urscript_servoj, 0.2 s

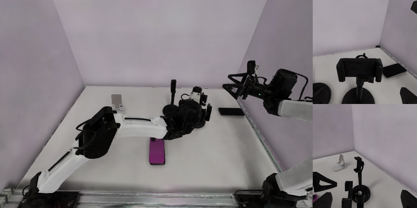R joints -9 84 49 35 -65 -1, 395 -307 303, 56 83 0, 83 -56 0, 88. L joints -67 142 115 18 -40 -12, 359 -183 204, 88 -46 -12, -45 -89 10, 93. Camera -175 8 661, 75 0 -66, 1 -100 1
servoj([-0.1576, 1.4719, 0.8629, 0.6052, -1.1302, -0.0112]) # right
rq_move(17) # right
servoj([-1.1715, 2.4800, 2.0119, 0.3102, -0.6977, -0.2124]) # left
rq_move(2) # left

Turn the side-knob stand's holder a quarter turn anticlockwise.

servoj([-0.1561, 1.4685, 0.8592, 0.5932, -1.1230, -0.0179]) # right
rq_move(19) # right
servoj([-1.1384, 2.5541, 2.1588, 0.2239, -0.6556, -0.2022]) # left
rq_move(0) # left
